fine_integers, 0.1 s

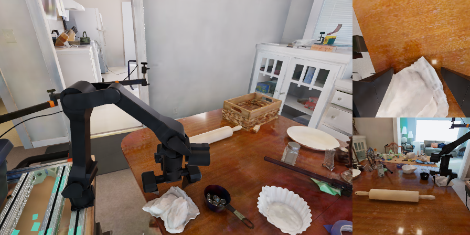R 282 -59 21, 1 18 -98, 100 -5 0, 85. Camera 151 -478 524, 30 84 -46, 94 -33 1
28190,-5857,2135,-21806,-20803,-1954,8498

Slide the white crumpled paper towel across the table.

27919,-6968,2110,-21979,-20623,-1930,8597
